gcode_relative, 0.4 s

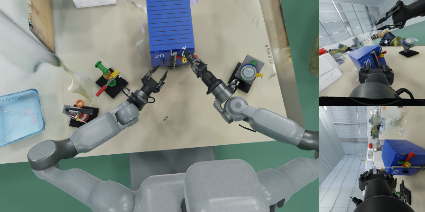R 560 -53 325, 83 56 -3, 0 -5 -100, 19. L 550 38 169, 76 -58 -31, -65 -68 -33, 44. Camera 109 85 1492, 20 -1 -98, -8 -100 0

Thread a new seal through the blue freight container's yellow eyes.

T1 G91 G1 X6.1 Y-7.0 Z0.9 A1.7 B0.3 C-0.7 S0.0
T2 G91 G1 X0.0 Y0.0 Z0.0 A0.0 B0.0 C0.0 S44.5
